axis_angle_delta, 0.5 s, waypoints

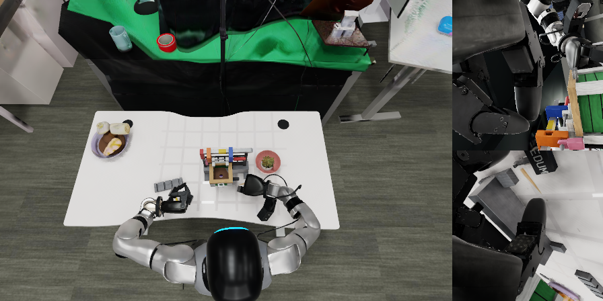R 281 -107 46, 26 -1 -97, 12 99 3, 47, tips -9 58 129, -2 115 127, -44 50 62. L 282 147 188, 91 -41 -4, 39 83 40, 2, tips -14 -79 123, -8 -87 118, -52 -47 58. Camera 1 3 1077, 42 -2 -91, -8 -100 -2

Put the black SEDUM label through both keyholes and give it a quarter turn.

right position: -0.2 -0.4 -0.4; rotation: -0.85 0.52 0.05 1.0; gripper: 5.4; thumb: 0.0 0.1 0.0; index: 0.0 -0.1 0.0
left position: 0.0 0.0 0.0; gripper: 0.0; thumb: 0.0 -0.1 0.0
